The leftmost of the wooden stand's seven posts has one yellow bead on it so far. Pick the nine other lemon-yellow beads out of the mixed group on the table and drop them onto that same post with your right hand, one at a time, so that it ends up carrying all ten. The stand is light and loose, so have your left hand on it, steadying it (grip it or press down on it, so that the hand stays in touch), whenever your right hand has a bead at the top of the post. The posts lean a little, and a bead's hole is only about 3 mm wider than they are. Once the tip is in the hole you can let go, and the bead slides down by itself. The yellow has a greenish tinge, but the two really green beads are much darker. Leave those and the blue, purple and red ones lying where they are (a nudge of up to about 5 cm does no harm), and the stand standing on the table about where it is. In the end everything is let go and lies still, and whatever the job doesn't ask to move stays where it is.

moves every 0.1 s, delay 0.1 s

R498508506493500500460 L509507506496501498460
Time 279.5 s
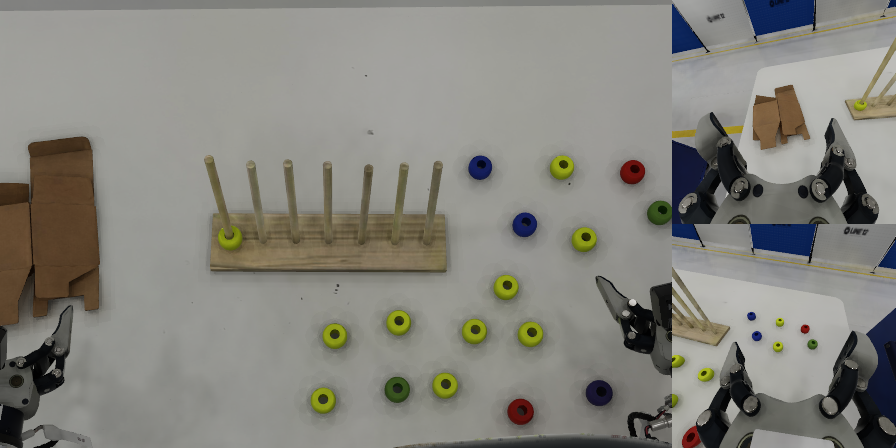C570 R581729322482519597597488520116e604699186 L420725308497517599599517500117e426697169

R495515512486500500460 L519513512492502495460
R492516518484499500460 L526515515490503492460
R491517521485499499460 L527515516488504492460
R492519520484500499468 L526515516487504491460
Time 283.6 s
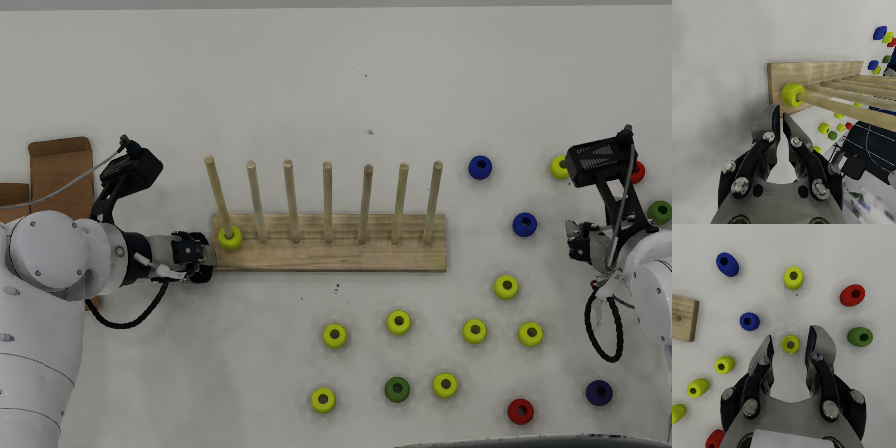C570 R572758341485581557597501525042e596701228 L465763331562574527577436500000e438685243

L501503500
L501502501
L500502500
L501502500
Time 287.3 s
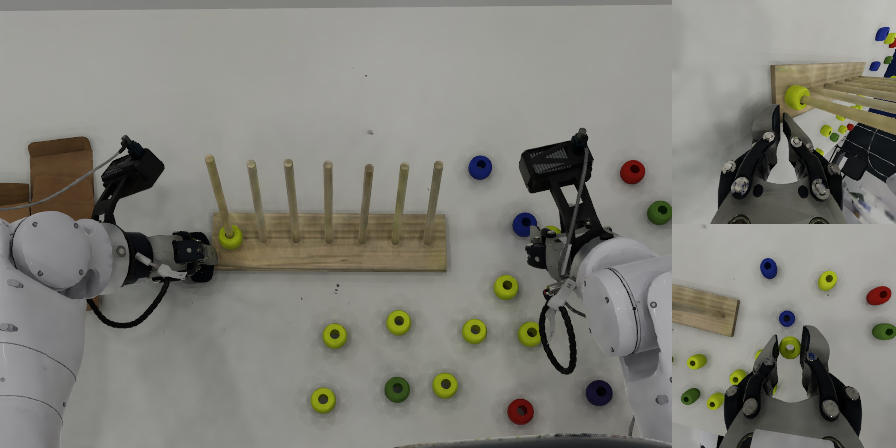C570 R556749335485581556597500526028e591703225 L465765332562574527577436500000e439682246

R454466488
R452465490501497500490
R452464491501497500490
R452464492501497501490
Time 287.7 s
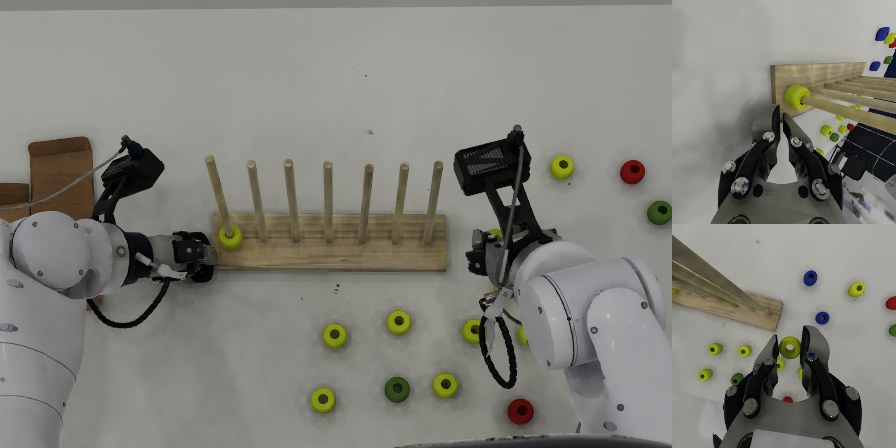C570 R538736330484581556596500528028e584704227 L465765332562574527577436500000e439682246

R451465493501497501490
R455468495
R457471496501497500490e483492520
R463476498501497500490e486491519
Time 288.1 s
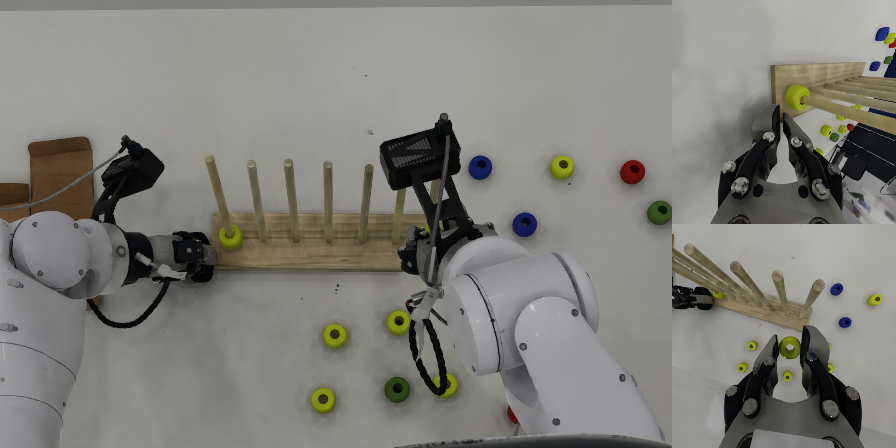C570 R518722325481581555595501532028e575702233 L465765332562574527577436500000e439682246

R468480501
R469484502500498500490
R468485503
R469486505500498500490
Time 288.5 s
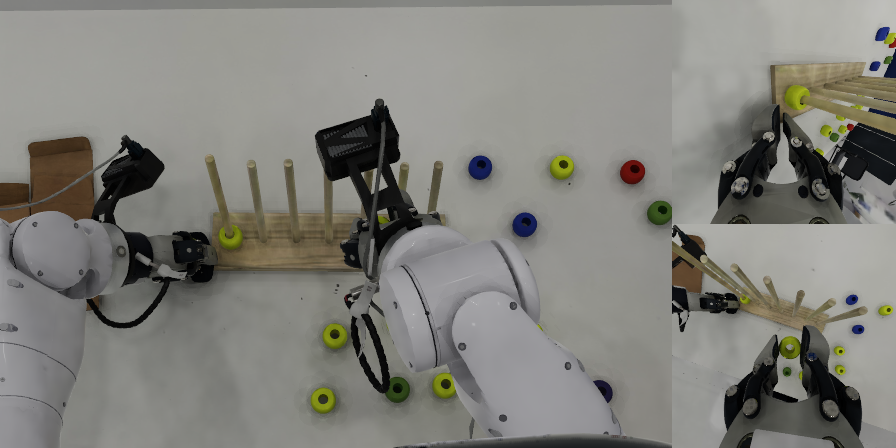C570 R507716325480581555594501534028e568699238 L465765332562574527577436500000e439682246

R468487506501497500490
R469489508
R468491509500498500490
R470492510
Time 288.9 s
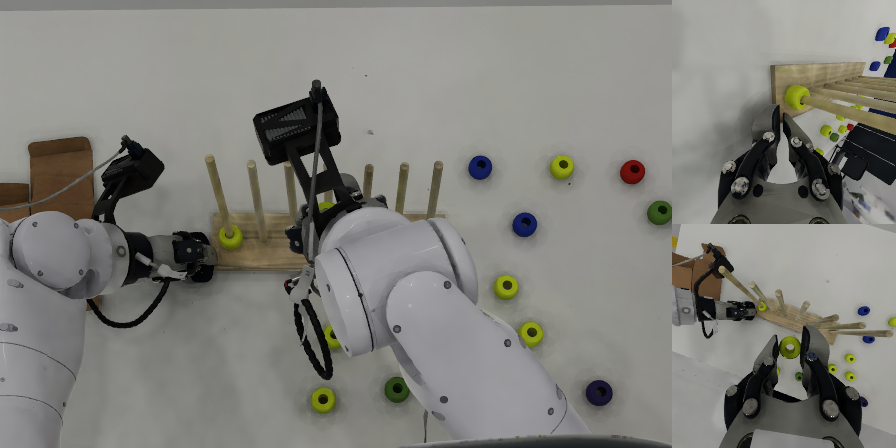C570 R494712327478581554593501537028e560695244 L465765332562574527577436500000e439682246

R474493510e488483517
R481495508501499499490e495486515
R486496507
R487497505
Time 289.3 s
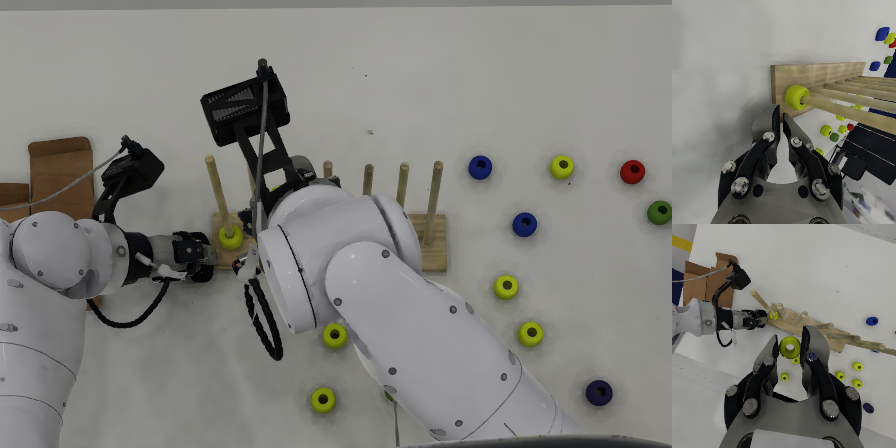C570 R485709330477581554592500538028e555689249 L465765332562574527577436500000e439682246

R488497505
R493497504e502491510
R494497503e505491511
R497497505
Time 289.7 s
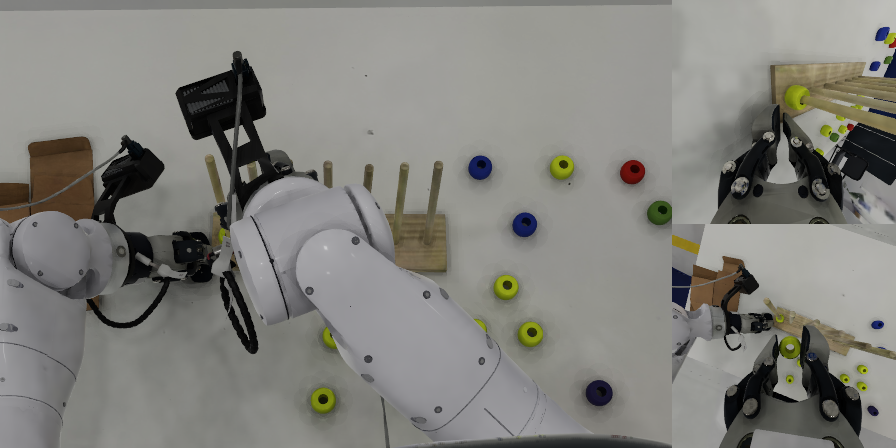C570 R480708331477581554592501539028e552686251 L465765332562574527577436500000e439682246

R495498504
R495498502
R495497502e504492509
R495497503e506490511
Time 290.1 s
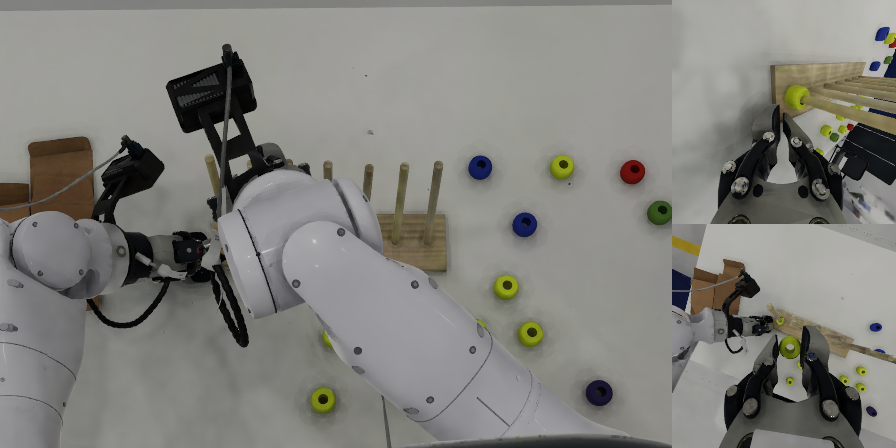C570 R478707332477581554592501539028e552684253 L465765332562574527577436500000e439682246

R500497505
R502499502
R502501501
hold
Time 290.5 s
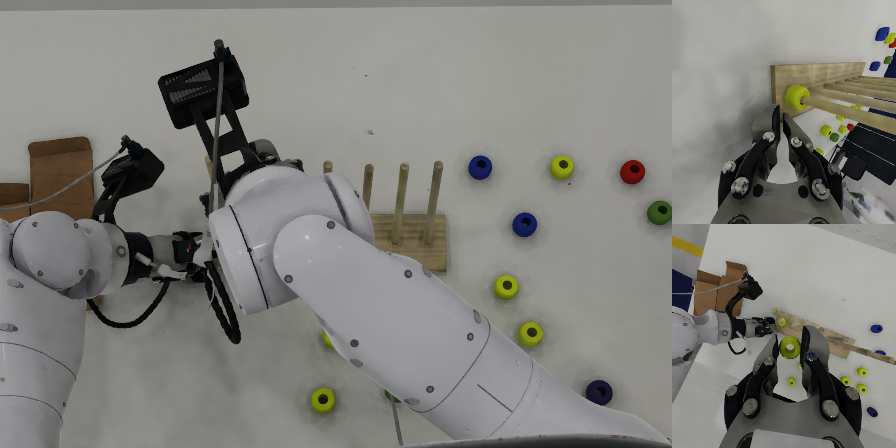C570 R477707332477581554592500539028e553681256 L465765332562574527577436500000e439682246

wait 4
R495500506
R488500512
R483499514
R483499514e488480510
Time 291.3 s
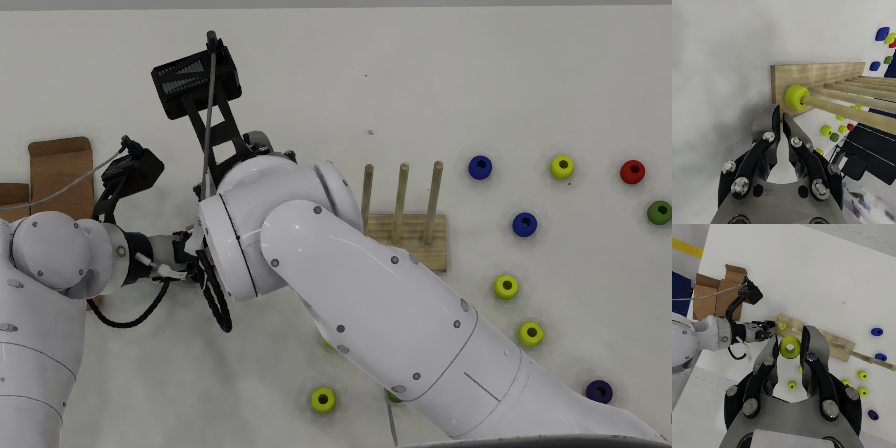C570 R475707336478581555592500538028e550679257 L465765332562574527577436500000e439682246

R486500512e491480510
R490499512
R492500506
R493500504
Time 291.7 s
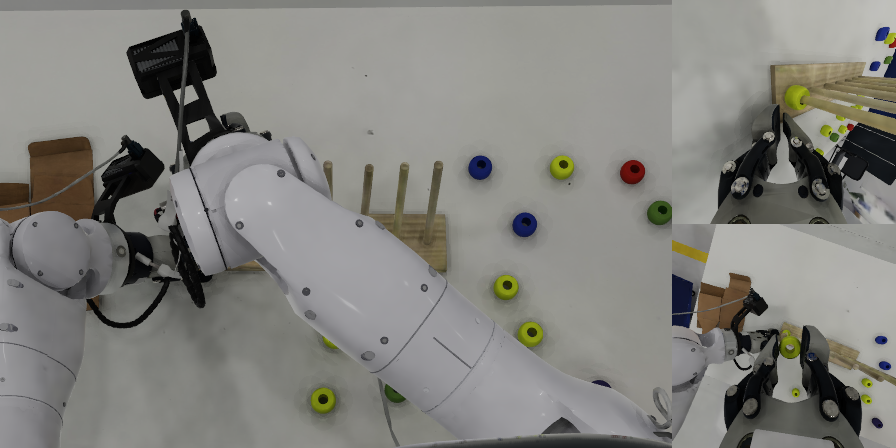C570 R469708340478581555592500538028e546672259 L465765332562574527577436500000e439682246

R493500505
R494499503e499490505
R496501501e503493506
R500503503
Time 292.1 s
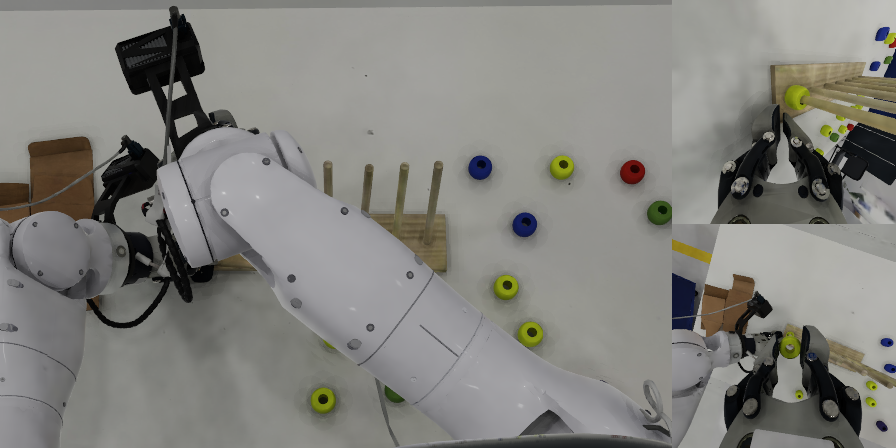C570 R467708341477581554592501538028e544670260 L465765332562574527577436500000e439682246

R501504502
hold
R498501499
R498501499
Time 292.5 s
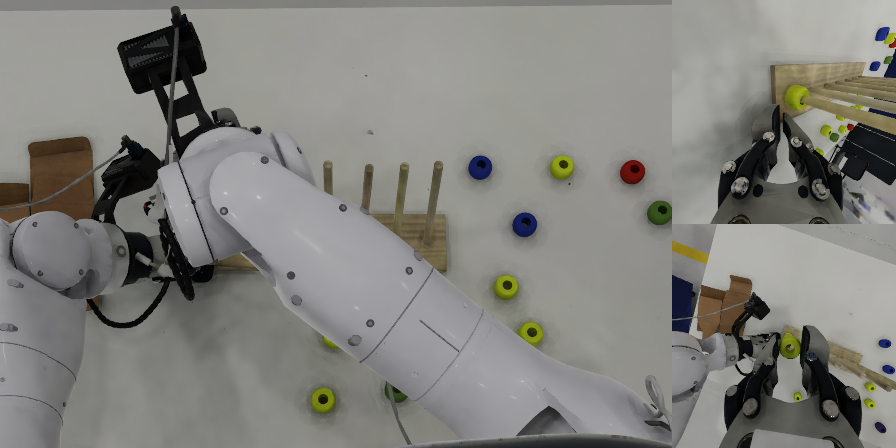C570 R467710342478581555592500538028e544669261 L465765332562574527577436500000e439682246

R498502499e504497503
R498502499e504496504
R502501502
R501502501
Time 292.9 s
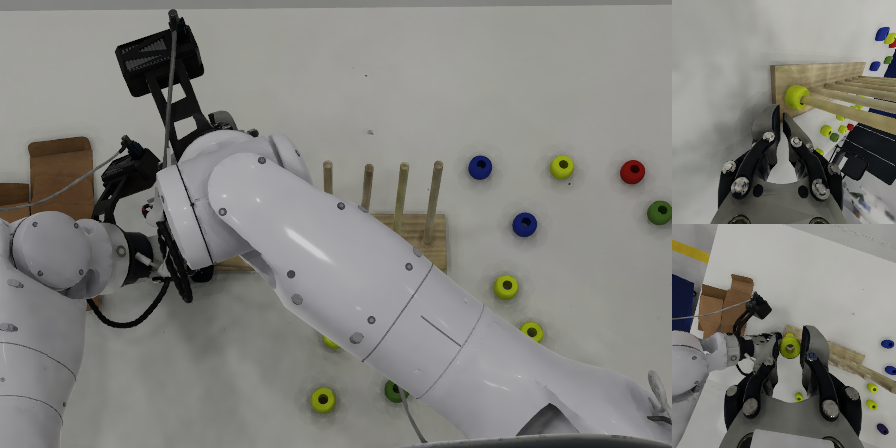C570 R467710342477581554592500539028e545668261 L465765332562574527577436500000e439682246

R500502500
R499503500
R499503499
R500502499 L500501499
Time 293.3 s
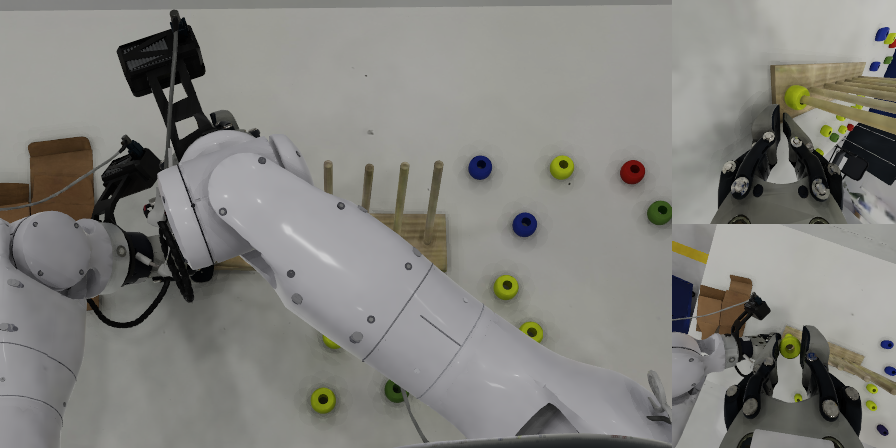C570 R467711342478581555592500538028e545668261 L465765332562574527577436500000e439682246

hold
L500501499
hold
L500501499
hold
L500501499
R500500500500500500514
R500500500500500500505
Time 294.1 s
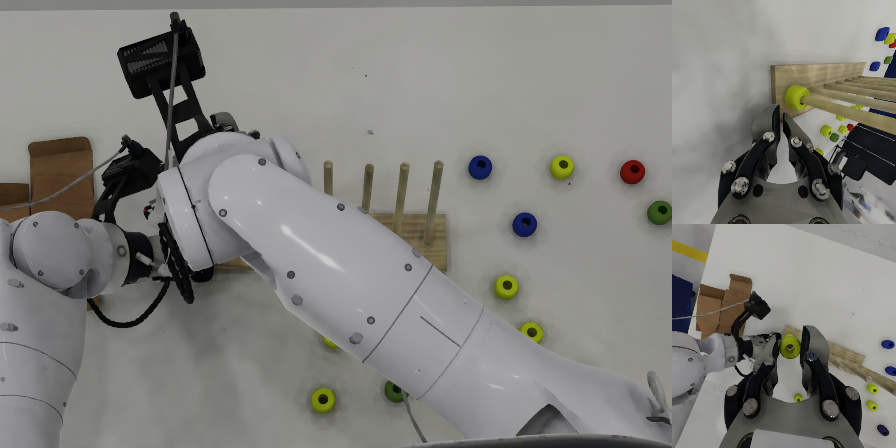C570 R467711342477581555592500538029e545668261 L465765332562574527577436500000e439682246

hold
hold
hold
hold
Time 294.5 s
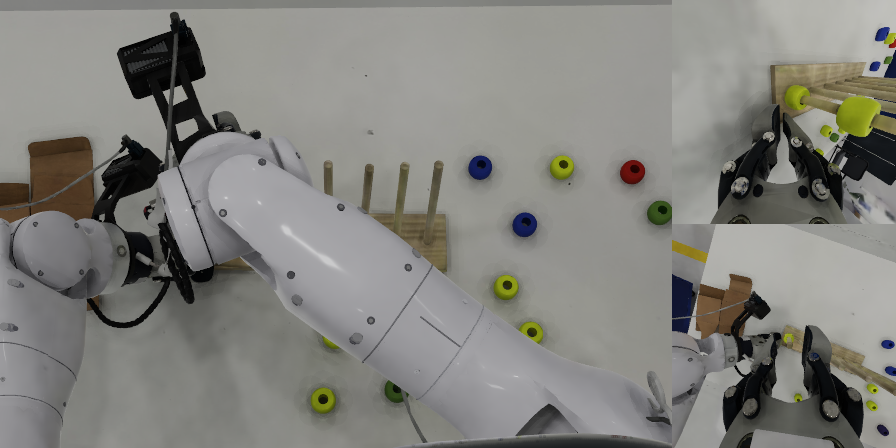C570 R467711342477581555592500538033e545668261 L465765332562574527577436500000e439682246

hold
R500497500
R500494500
R509491506
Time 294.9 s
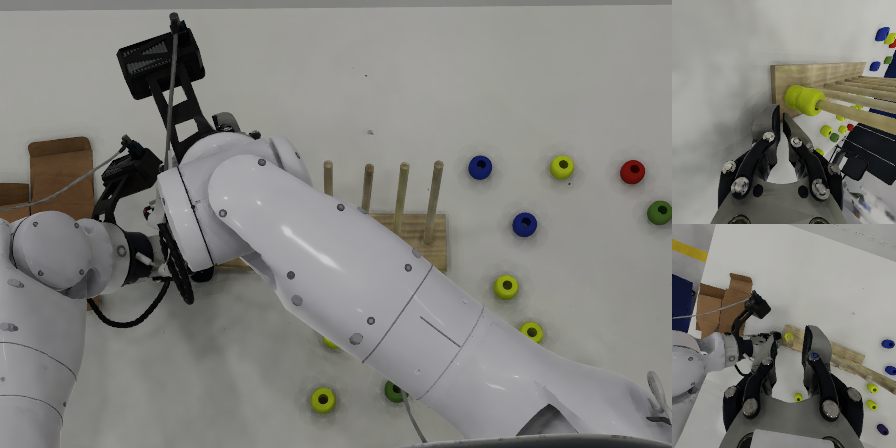C570 R467711341477581554592500539033e546668262 L465765332562574527577436500000e439682246

R519489512 L500501499
R529492516500500500509
R531495516500500501509 L500501499
R533498517500501501506
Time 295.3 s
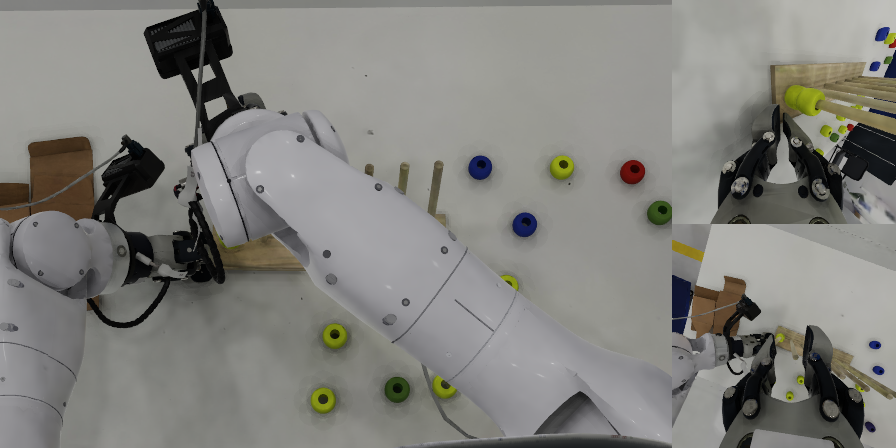C570 R475708346477581554592500539038e551669264 L465765332562574527577436500000e439682246

R532501515
R532503514
R532504513
R533506512 L500501499
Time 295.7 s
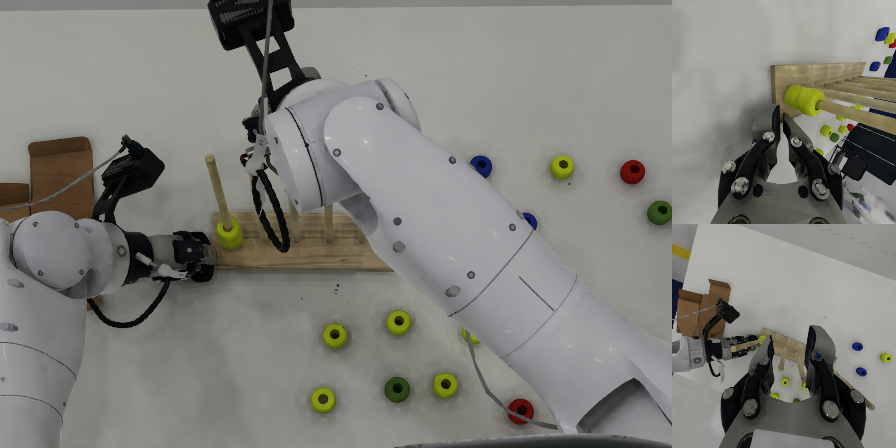C570 R487709353477581554592500539041e559670266 L465765332562574527577436500000e439682246

R533506512 L500501499
R533507512
R533508511
R533510509
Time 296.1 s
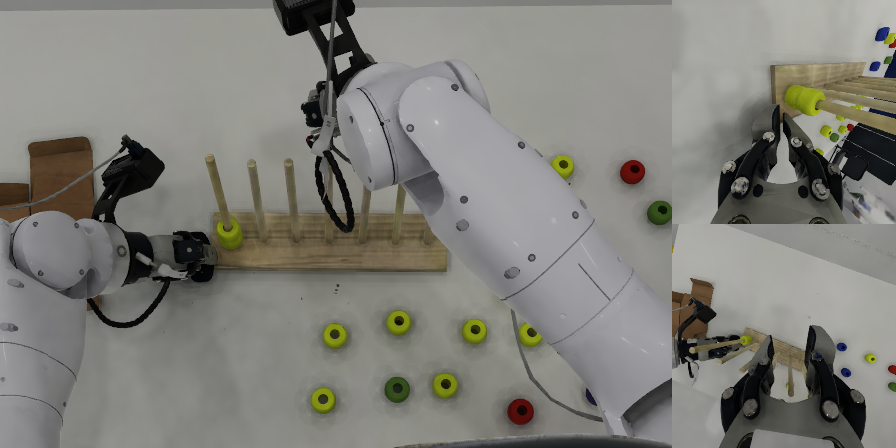C570 R500711358477581554592500539041e568672266 L465765332562574527577436500000e439682246

R533511509
R532512508 L500501499
R532513507
R532515505
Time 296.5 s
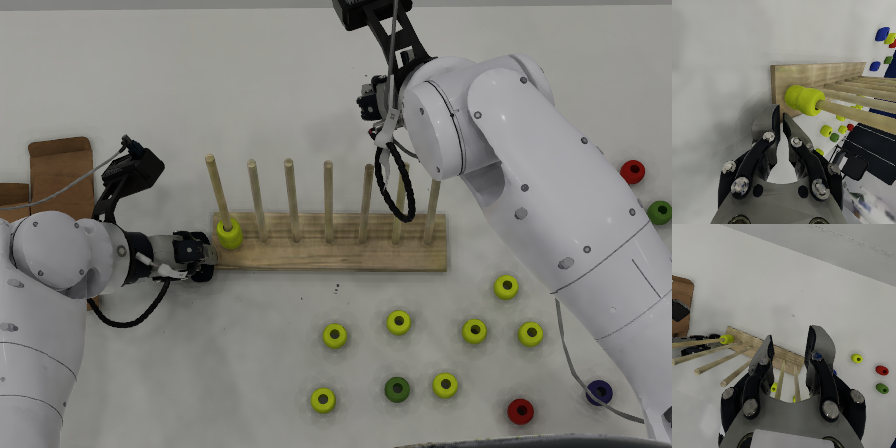C570 R513716362477581554592500539041e575674265 L465765332562574527577436500000e439682246

R532516505
R531517504
R531518503
R531520501
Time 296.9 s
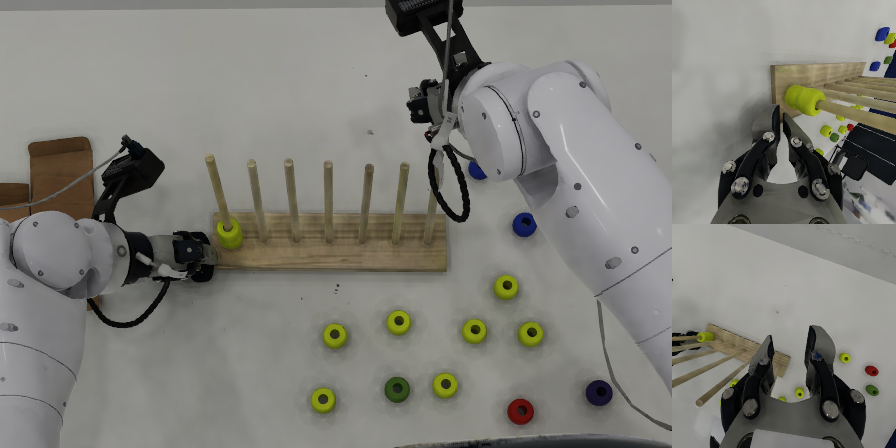C570 R525722364477581554592500539041e582677263 L465765332562574527577436500000e439682246

R530521500
R529522500 L500501499
R529522500
R529523499
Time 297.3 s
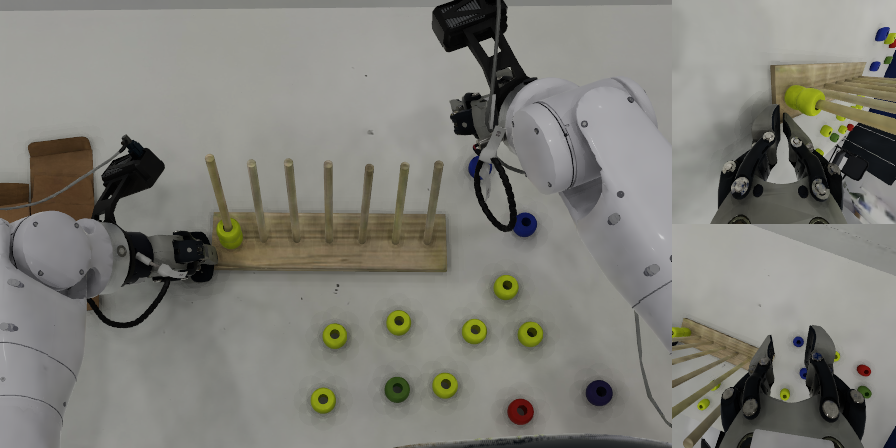C570 R537730365477581554592500539041e588679261 L465765332562574527577436500000e439682246

R529523498
R528524497
R528525497
R527526497
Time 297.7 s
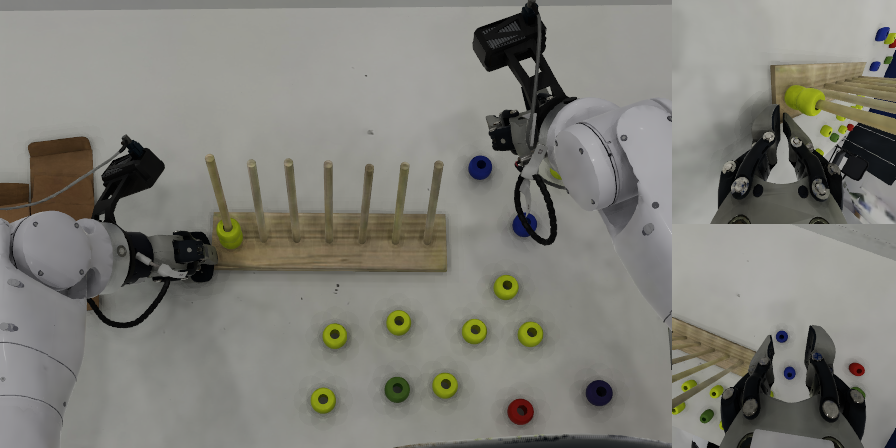C570 R549740365477581554592500539041e593681258 L465765332562574527577436500000e439682246

R527526497
R526524498
R523521498
R517515499
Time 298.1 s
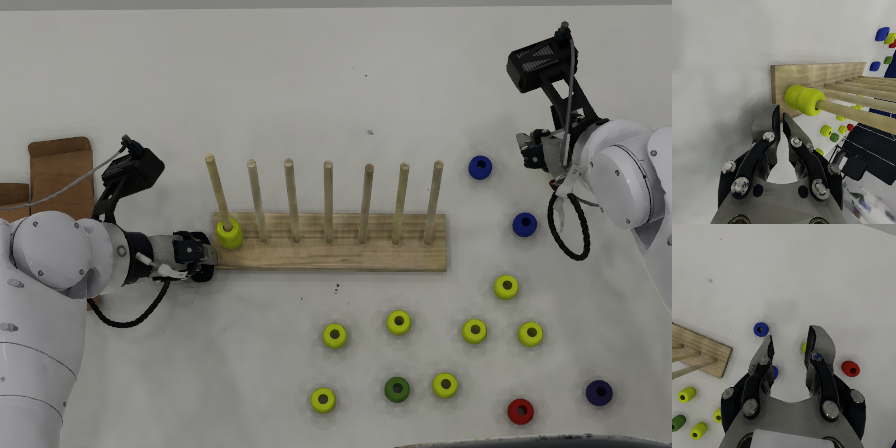C570 R558749364477581554592500539041e595682256 L465765332562574527577436500000e439682246

R513513499
R511511500
R510510499
R506507500
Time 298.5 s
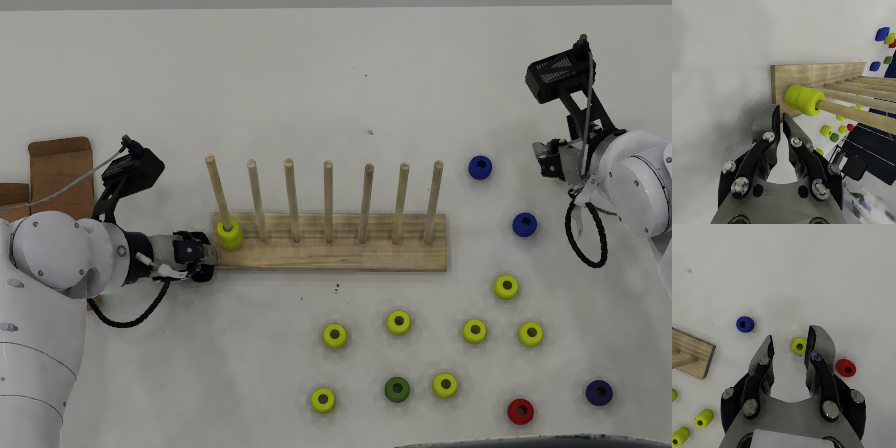C570 R564754364477581554592501539041e595682256 L465765332562574527577436500000e439682246

R505506500 L500501499
R505505500
R503504501
R502503501 L500501499
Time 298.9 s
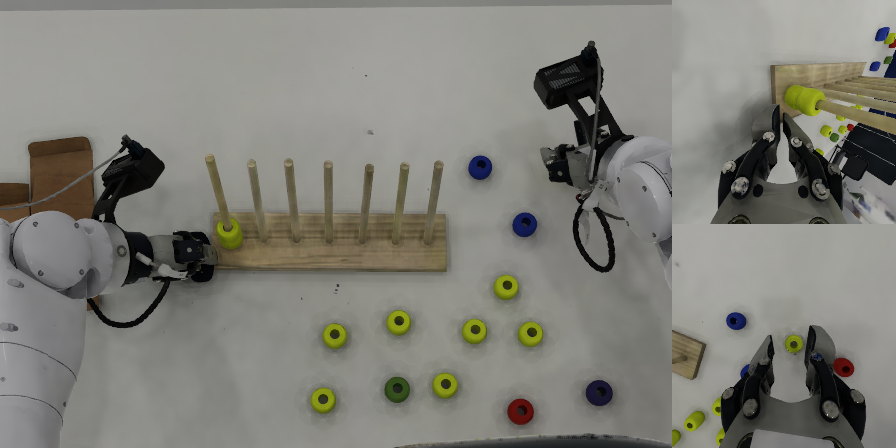C570 R566756364477581554592501538041e595682256 L465765332562574527577436500000e439682246

R502504501 L500501499
R502505501 L500501499
R501504501
hold
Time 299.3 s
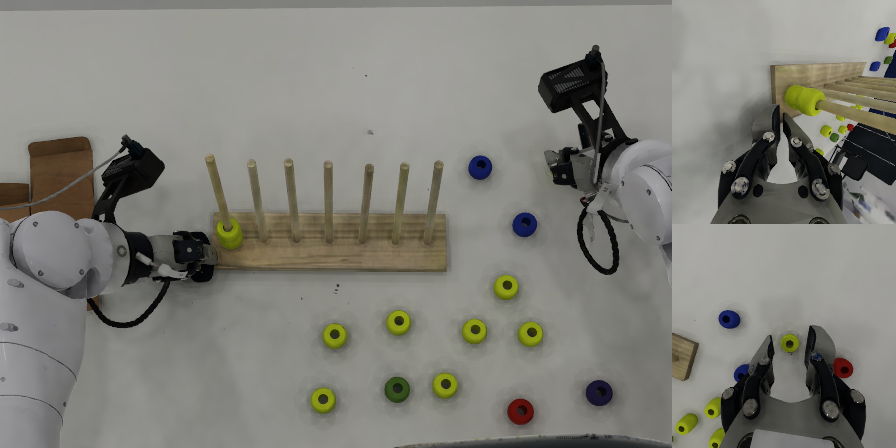C570 R567758364477581554592500538041e595682256 L465765332562574527577436500000e439682246

R498499502
R498498501
R498498501
hold
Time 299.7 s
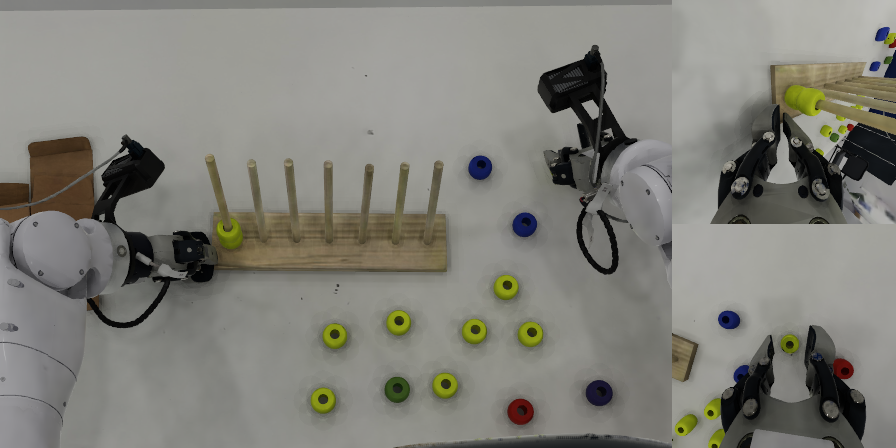C570 R567758364477581554592500539041e594682257 L465765332562574527577436500000e439682246

hold
L500501499
L500501499
hold
R500506500 L500501499
R500513500
R499515500 L500501499
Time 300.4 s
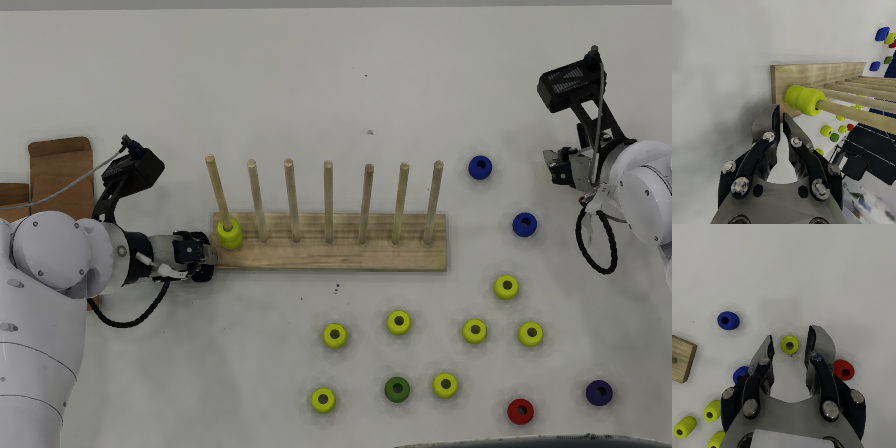C570 R567760364477581554592501538041e593682257 L465765332562574527577436500000e439682246

R499513500
R499508500500499500493
R500505500500499500493
R500502501500500500477
